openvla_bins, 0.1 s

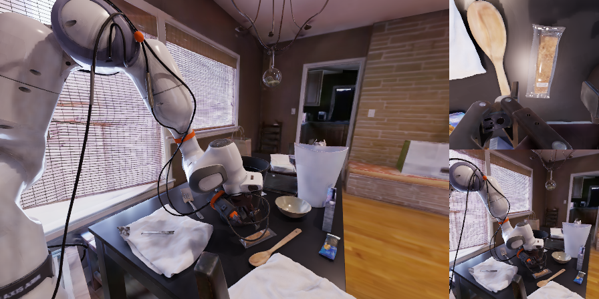R 97 272 669, 32 86 40, -54 -18 82, 70. Camera 510, 1 -98 -22

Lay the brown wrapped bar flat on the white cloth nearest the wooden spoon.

128 128 128 128 128 128 203
